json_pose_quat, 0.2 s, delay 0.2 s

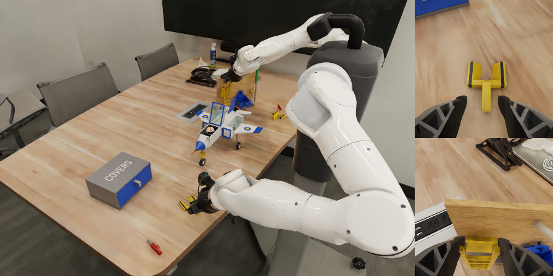R 522 -385 187, 60 -40 -69, -56 -83 0, 38. L 273 307 61, 61 -26 -75, -39 -92 0, 34. Camera -65 823 744, 42 -71 -56, -86 -51 0
{"right": {"position": [0.522, -0.385, 0.187], "rotation": [0.115, 0.880, -0.268, 0.376], "gripper": 0.038}, "left": {"position": [0.273, 0.307, 0.061], "rotation": [0.070, 0.916, -0.185, 0.350], "gripper": 0.034}}

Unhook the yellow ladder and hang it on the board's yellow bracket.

{"right": {"position": [0.523, -0.387, 0.184], "rotation": [0.120, 0.875, -0.279, 0.377], "gripper": 0.000}, "left": {"rotation": [0.070, 0.916, -0.186, 0.349], "gripper": 0.033}}
